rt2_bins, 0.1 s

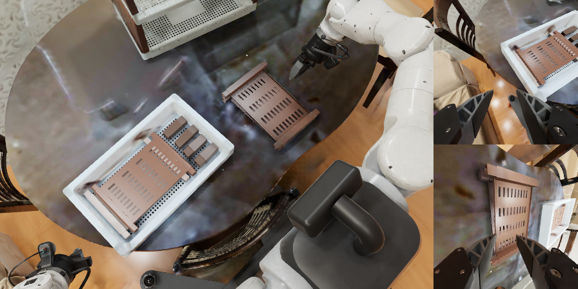R 390 -439 110, 9 56 -83, 3 83 56, 36. L 413 416 176, 45 -24 -86, -47 -88 0, 43. Camera 72 218 1209, 27 -26 -93, -70 -72 0

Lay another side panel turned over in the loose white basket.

0 128 128 124 128 128 128 139 128 128 128 128 128 128 113
